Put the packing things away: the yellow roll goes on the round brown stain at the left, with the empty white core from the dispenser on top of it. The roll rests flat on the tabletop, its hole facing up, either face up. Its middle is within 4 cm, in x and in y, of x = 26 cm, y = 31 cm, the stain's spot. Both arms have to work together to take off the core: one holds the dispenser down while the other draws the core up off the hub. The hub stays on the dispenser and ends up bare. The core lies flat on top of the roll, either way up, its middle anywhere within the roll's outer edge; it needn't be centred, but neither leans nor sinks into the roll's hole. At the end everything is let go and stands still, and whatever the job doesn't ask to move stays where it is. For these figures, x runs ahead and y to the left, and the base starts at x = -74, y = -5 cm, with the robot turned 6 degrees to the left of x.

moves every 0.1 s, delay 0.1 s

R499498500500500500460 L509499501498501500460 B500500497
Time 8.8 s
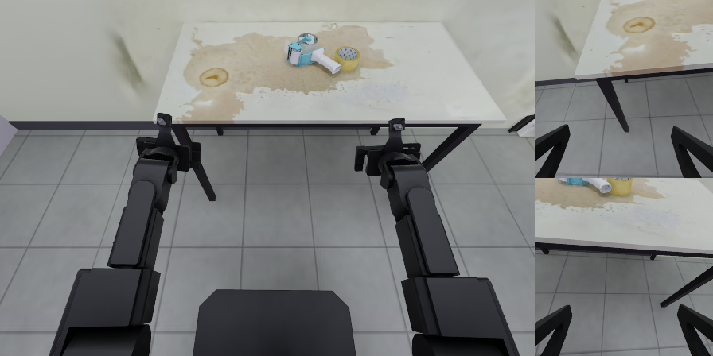C560 R574630351510552585599487496099e578607233 L437629354492552585599517500099e431607236

R501500499500501500460 L516497503496502500460
R500497499500501500460 L533495506494506500460
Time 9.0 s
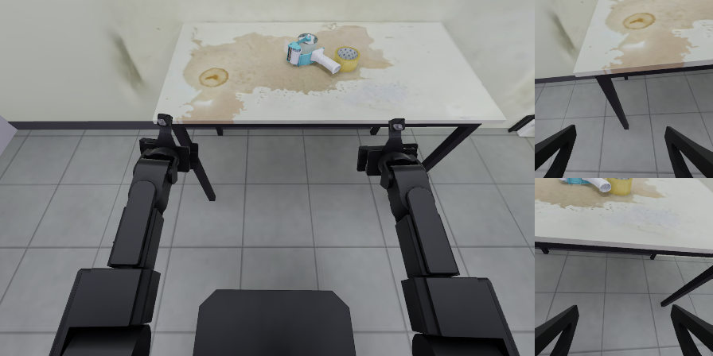C560 R574630350510553584599487496076e578607233 L438631353492555583599517499076e431607236

R498495499500501500460 L546488510493508499477
R497493500501500500465 L560482515492510499493
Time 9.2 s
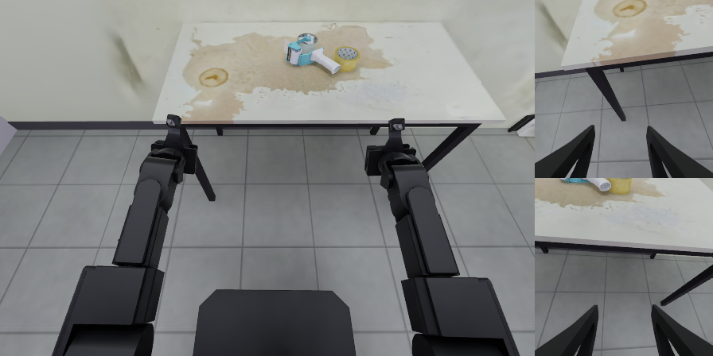C560 R574630350510553584599487496042e578608233 L444633353495562579598517494047e432607238

R495492500501500500480 L566481516491510499500
R495491499 L571482516490511499500
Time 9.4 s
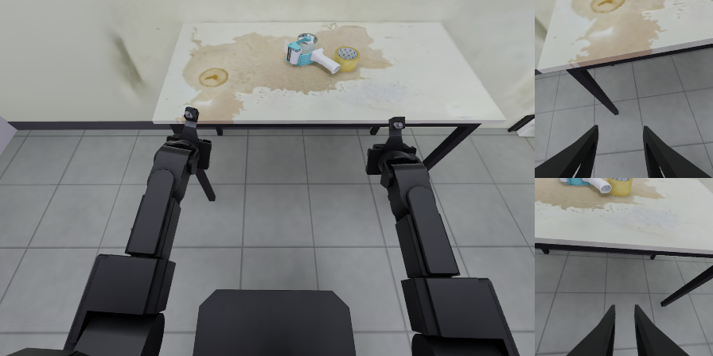C560 R573629350510553584599487496015e578608233 L455631354500568573598516486043e436607243

R494490500 L572485515489511499500
R494490500 L570489514487511499500
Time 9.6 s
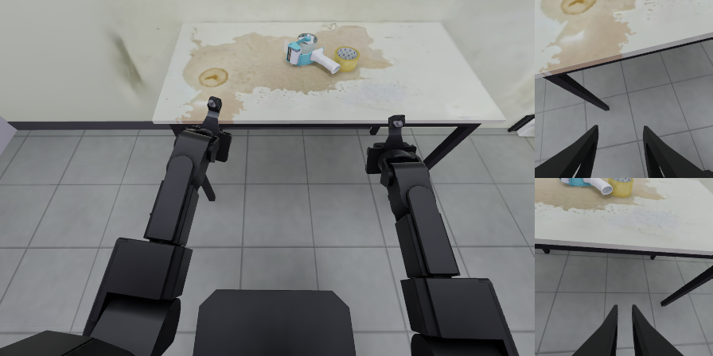C560 R572628350510553584599487497013e578608233 L469628356506574567596513477043e442606250

R495490500 L569491513486511499500
R495490501 L568491513487511499500
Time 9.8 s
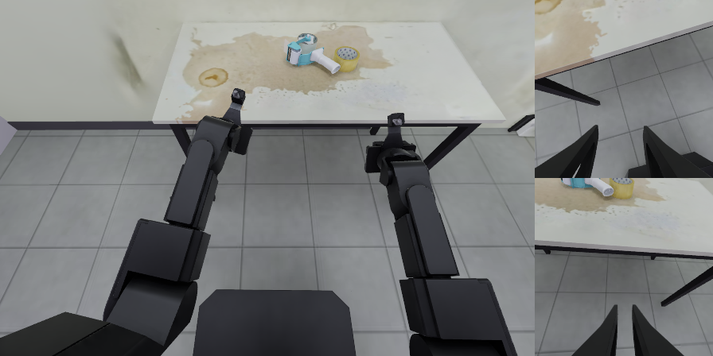C560 R571626350510553584599487497013e577608233 L481627357510581558595511469043e448605258

R496490501 L568491512487511499500e525479546
R496492501 L560493510488510499500e519477542
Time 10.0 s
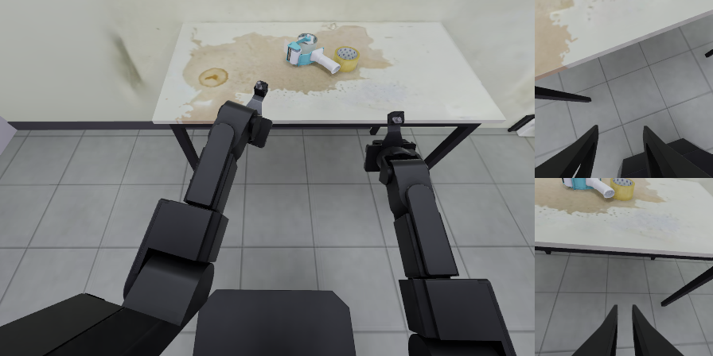C560 R570625350510553584599487497013e577608233 L495626359515586549592506461043e454602266

R497491502 L547495510491509502500
R497493502 L534497506493505500500
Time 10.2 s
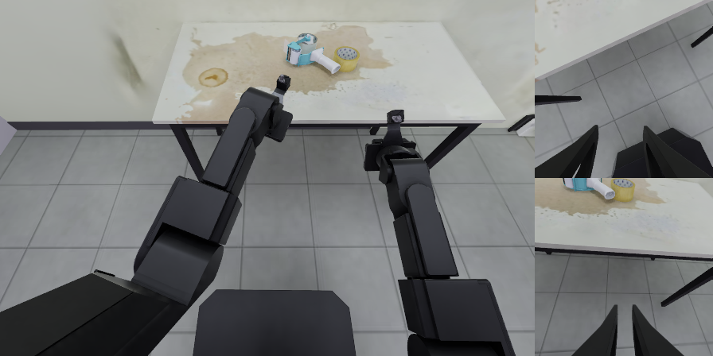C560 R570624350510553584599487497013e576608233 L505624361518589542589503455043e457598273

R498493502 L527499503494504500500
R499495502 L514499502497502500500e500490514
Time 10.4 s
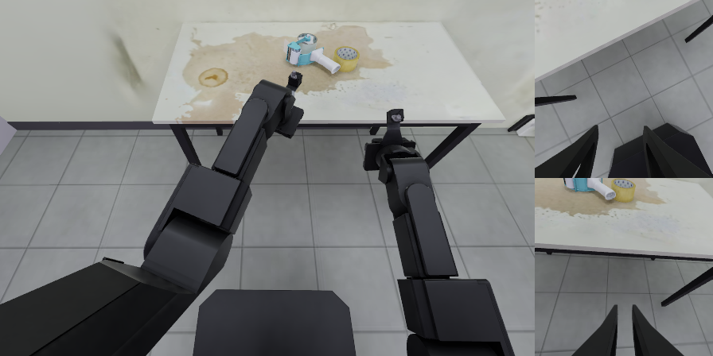C560 R569623350510553584599487497013e576608233 L511624361519591537588501452043e461595277

R499496502 L506497504e495493510
R500497502 L498497504
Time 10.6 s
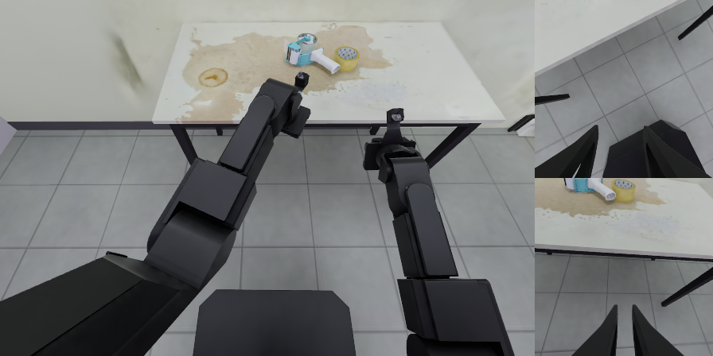C560 R569623350510553584599487497013e576608233 L515624361521592534587498451043e462594279

R500496502 L494498504
R500497501 L495498504
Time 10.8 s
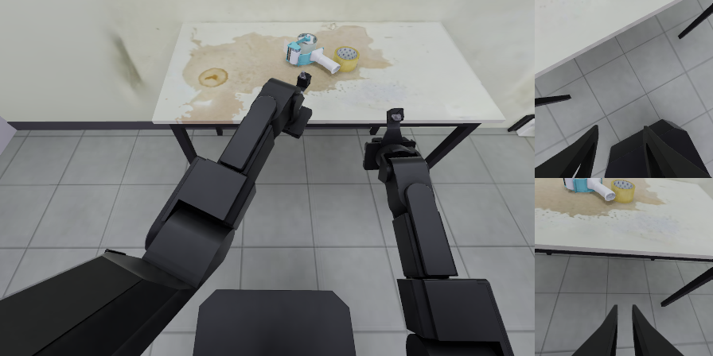C560 R569623350510553584599487497013e576608233 L515624361521592534587499450043e461593280

R500498501 L496497505
L497497504
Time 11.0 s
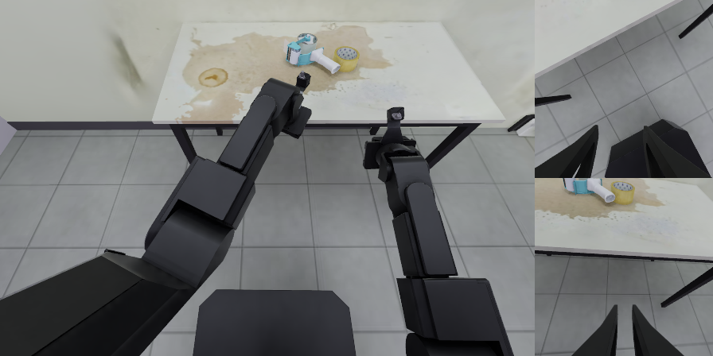C560 R569622350510553584599487496013e576608233 L515624361521592534587499450043e461593280

L498498503
hold
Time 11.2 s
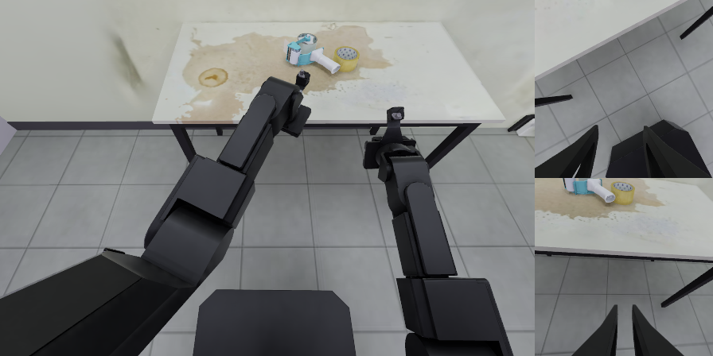C560 R569622350510553584599487496013e576608233 L515624361520592534587500450043e461593280

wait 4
B504498500
B509496499
B514495498
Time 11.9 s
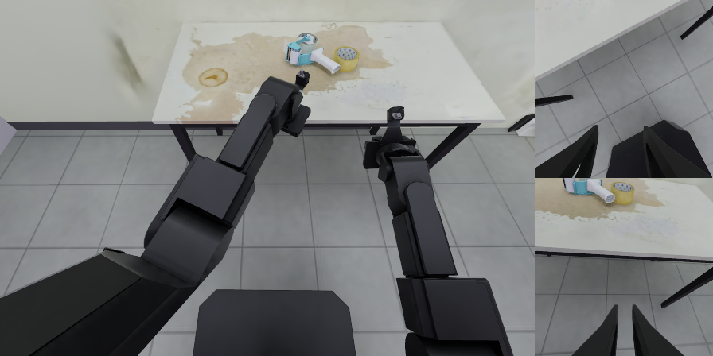C560 R569622350510553584599487496013e576608233 L514624361520592534587500450043e461593280

B517493497
B518492497
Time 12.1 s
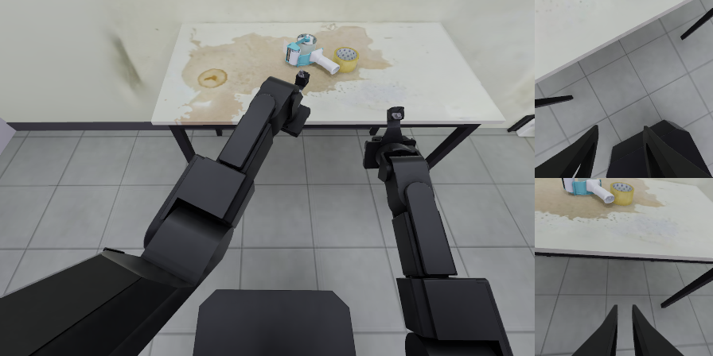C560 R569622350510553584599487496013e576608233 L514624362520592534587500451043e461593280

B519492497
B519492497
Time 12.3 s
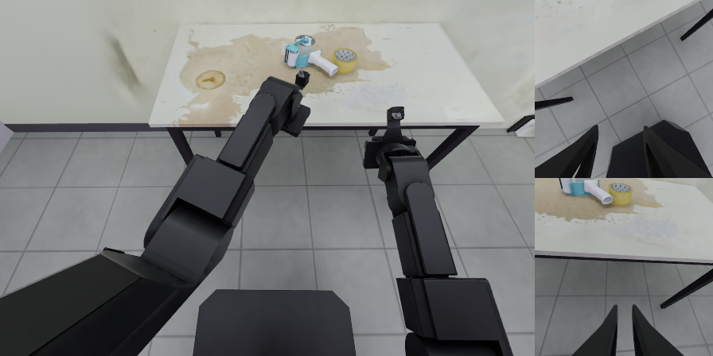C560 R569622350510553584599487496013e576608233 L514624362520592535587500451043e461593280

B519492497
B519492497
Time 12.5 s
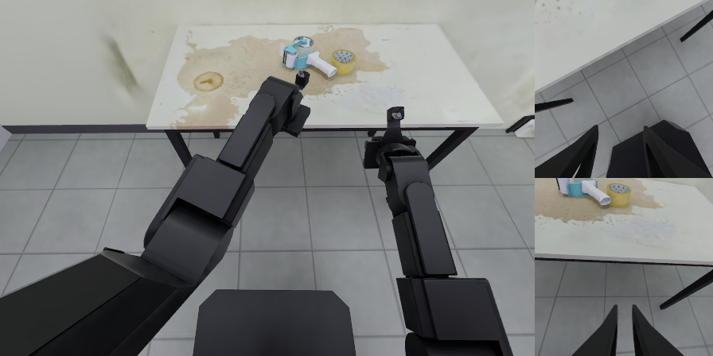C560 R569622350510553584599487496013e576608233 L514624362520592535587500451043e461593280

B519492497
B518492497
